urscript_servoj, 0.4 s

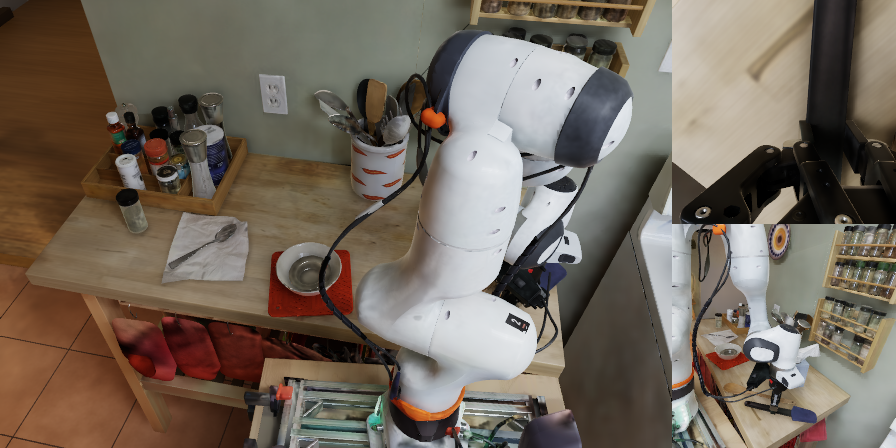R joints -21 1 -14 -165 5 167 9, 280 -208 17, 0 0 -100, 77 64 0, 28. Camera -449 115 964, 70 5 -71, 8 -100 0
servoj([-0.3621, 0.0258, -0.2524, -2.8790, 0.0909, 2.9225, 0.1585])
rq_move(176)

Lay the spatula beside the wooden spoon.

servoj([-0.3621, 0.0247, -0.2524, -2.8795, 0.0909, 2.9225, 0.1585])
rq_move(117)
